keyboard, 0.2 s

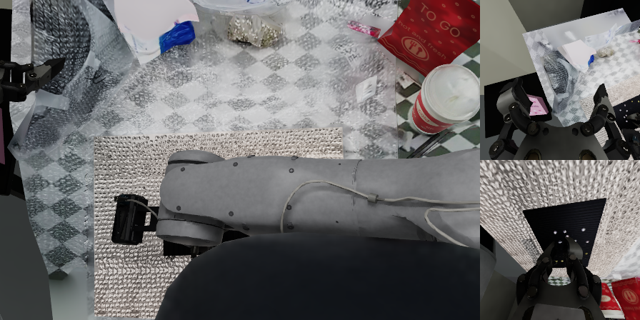R -51 987 105, 0 100 -2, 10 2 99, 13. L -288 789 319, 28 57 77, 94 2 -35, 121. Camera 1024, 0 98 20, 100 0 0

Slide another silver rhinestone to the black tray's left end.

R> x8
